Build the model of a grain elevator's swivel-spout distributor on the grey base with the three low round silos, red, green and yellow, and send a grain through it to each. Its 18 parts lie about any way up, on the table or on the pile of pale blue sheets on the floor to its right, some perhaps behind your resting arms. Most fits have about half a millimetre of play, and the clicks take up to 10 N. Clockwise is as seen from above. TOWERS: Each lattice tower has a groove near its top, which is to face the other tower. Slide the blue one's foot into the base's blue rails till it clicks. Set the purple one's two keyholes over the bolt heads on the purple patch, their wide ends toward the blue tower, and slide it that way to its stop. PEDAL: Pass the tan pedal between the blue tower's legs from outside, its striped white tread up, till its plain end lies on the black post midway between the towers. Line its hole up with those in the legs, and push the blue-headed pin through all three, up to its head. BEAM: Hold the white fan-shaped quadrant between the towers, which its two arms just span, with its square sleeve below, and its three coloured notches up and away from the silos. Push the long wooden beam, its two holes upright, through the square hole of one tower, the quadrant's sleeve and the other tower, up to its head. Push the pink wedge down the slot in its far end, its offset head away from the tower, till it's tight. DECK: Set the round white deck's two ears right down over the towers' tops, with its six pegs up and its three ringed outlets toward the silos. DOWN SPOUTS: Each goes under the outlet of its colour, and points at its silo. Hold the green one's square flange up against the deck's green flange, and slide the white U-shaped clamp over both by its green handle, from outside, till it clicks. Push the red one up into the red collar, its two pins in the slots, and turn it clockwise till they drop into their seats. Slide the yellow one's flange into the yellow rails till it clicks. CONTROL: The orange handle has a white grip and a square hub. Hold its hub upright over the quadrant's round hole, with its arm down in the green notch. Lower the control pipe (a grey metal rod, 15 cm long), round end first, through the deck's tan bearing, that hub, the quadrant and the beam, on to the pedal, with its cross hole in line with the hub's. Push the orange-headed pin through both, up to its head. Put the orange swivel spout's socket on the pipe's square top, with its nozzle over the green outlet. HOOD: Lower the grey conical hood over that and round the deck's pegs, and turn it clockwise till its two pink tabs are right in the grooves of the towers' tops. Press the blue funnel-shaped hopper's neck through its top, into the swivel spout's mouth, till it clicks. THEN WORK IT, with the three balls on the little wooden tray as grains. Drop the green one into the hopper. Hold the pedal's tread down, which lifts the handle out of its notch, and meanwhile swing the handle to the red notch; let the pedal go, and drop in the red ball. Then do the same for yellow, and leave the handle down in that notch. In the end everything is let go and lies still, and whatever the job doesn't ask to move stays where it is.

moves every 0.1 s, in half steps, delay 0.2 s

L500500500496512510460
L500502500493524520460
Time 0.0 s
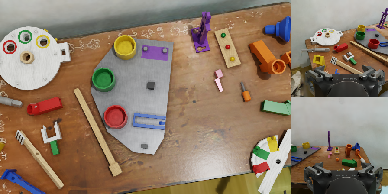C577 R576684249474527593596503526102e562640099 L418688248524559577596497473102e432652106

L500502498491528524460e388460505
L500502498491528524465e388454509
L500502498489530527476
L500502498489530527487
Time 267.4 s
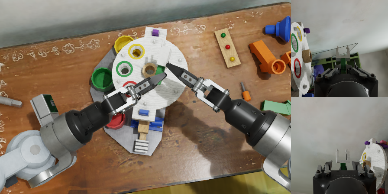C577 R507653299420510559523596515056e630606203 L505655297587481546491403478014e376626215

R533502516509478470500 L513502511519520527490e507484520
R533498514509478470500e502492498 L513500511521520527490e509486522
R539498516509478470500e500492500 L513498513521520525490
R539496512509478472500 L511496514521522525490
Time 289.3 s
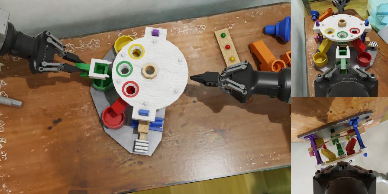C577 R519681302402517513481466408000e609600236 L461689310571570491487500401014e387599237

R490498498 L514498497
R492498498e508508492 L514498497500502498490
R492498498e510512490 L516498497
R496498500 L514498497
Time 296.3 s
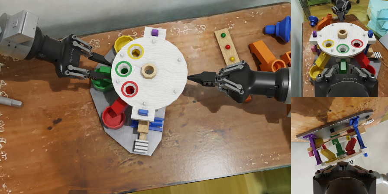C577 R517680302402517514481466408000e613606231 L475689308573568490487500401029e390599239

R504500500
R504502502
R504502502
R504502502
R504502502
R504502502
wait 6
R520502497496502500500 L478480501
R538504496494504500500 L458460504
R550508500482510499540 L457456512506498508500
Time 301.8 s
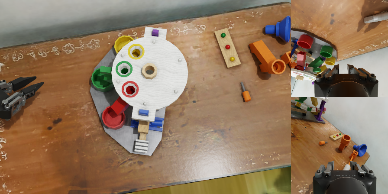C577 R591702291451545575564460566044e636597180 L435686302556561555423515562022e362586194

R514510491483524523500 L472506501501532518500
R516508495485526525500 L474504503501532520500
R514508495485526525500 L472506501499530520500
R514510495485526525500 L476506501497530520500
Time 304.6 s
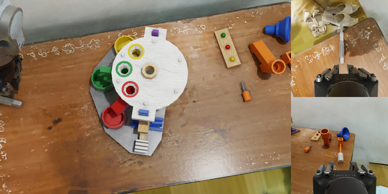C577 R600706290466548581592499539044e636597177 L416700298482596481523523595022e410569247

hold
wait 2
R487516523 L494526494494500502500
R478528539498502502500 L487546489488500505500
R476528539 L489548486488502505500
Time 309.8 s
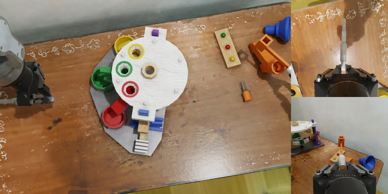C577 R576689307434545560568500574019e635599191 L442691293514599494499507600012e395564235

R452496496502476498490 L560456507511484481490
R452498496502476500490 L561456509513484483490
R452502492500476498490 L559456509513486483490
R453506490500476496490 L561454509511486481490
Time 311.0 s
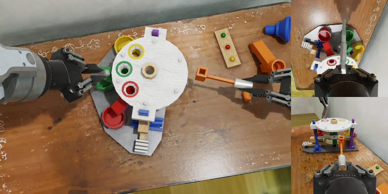C577 R547692300416550519521499598019e627604212 L476666301546584529463488592012e381566222

L545452514515482479490
L536462508511486483490
L540460506511486483490
L545450516515480479490
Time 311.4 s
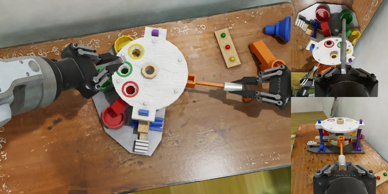C577 R543692299415551512514499599019e624605216 L485657304552574542451486586012e379567220

L532466504509488486490
L528470501511488483490
L531458513517480477490
L536458504517478473490
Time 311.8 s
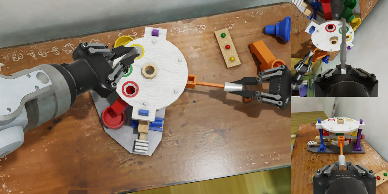C577 R543692299415551512514499599019e624605216 L492649307555563555440485578012e378570220

L532460502515478475490
L524468499515478475490
L522472497517480475490e503542520
L514486497517480475490e505550526
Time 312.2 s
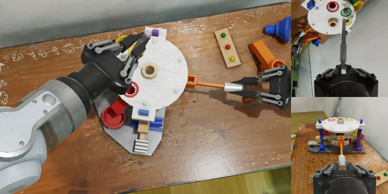C577 R543692299415551512514499599019e624605216 L497639310554545571425488565012e378574222

L510492502515478473490
L500502490515480475490
L495506478513482477490
L493514476507488486490
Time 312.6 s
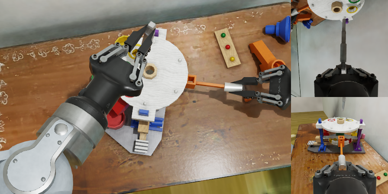C577 R543692299415551512514499599019e624605216 L498635311548525584414496550012e380582227

L499516480504492492490
L497514488502490496490
L501516488502492496490
L504512490502494496490
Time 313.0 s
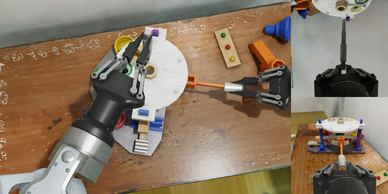C577 R543692299415551512514499599019e624605216 L497636308541515590409502541012e383589232

L500514492502494498490
L500510492502494498490e511532512
L500510492500494498490e504532506
L502504496
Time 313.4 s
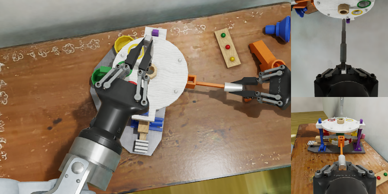C577 R543692299415551512514499599019e624605216 L497638307537512592407503537012e386592235

L504500498
hold
hold
hold
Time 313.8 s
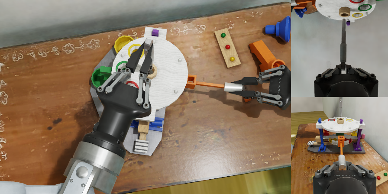C577 R543692299415551512514499599019e624605216 L497639306535512593406504535012e387596237

R470502501 L498502500500494502490
R440504505500502502490 L498508500500488502490
R442500501 L504508500498490502490
R442502499 L502514500498488500490
R440502507 L500518502500484500490e529548521
R448500500 L504518500500490500490e519550511
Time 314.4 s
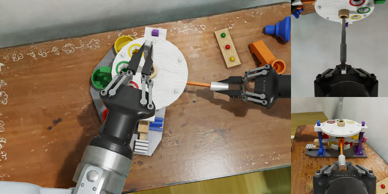C577 R534693300415551513515499599019e623605218 L497641306528513595404503528012e391598240

R458502500e492518508 L500522500500490498490
R462504504e492520506 L498522502500488500490
R464500500 L504520500498492500490
R474502501 L502518500500494500490e506546496
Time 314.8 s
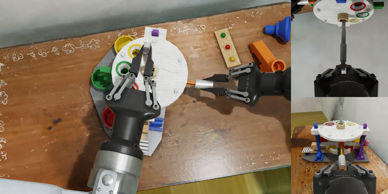C577 R526693301415551513515499599019e621607221 L497644306519513597402503519012e396606243

R480506503 L498520500502494500490e502558490
R484506501 L496522500
R494508500 L498516502
R498510500 L500512502500498500490
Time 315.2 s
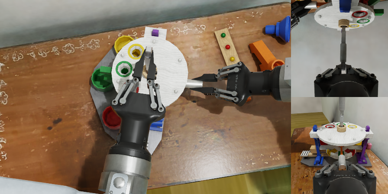C577 R520694301415551513514499599019e619609223 L497648306515513598401503515012e399614244

R498508500 L500512500e495544484
R500508500 L500510500e489550477
R500508502 L496514500
R500508500 L498508502
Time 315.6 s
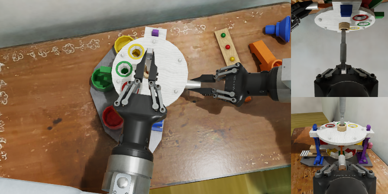C577 R520695301415551513514499599019e619609223 L497650306514512598401503514012e399619243

R500506500 L498508502
R500506500 L498510500e491540478
R500506500 L498510500e491548472
R500506500 L496510500
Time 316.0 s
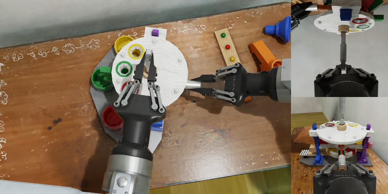C577 R520695302415551513514499599019e619609223 L497652306514512598401503514012e398623240

R500504500
hold
hold
hold
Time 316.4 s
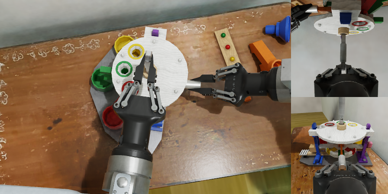C577 R520696302415551513514499599019e619610223 L497653306514513598401503514012e397628237

hold
R500504498 L500506500
R498504496 L500514500
L500520500e497534480
L500524500e497542474
L496526500
L498522500
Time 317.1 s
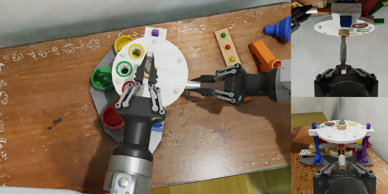C577 R520696302415551513515499599019e619610223 L497655306515512598401503514012e397631235

L500518500e499532478
L500520498e499538472
L498520500
L498516500
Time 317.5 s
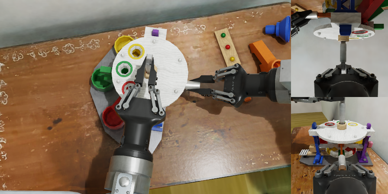C577 R520696301415551513515499599019e619610223 L497659306514512598401503514012e396637232

L500512500e501526480
L500514500e501534474
L498516500
L498512500
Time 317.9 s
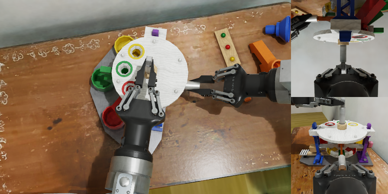C577 R520696301415550513515499599019e619610223 L497662306514512598401503514012e396641228

L500508500
L500508500e501526478
L500510500e501532472
L498512498
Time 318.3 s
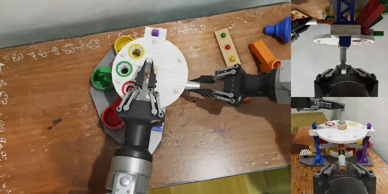C577 R520696301415550513515499599019e619610223 L497663306514512598401503514012e396644226

L498510500
L500510500
L500510500e503516484
L500510498e501516486
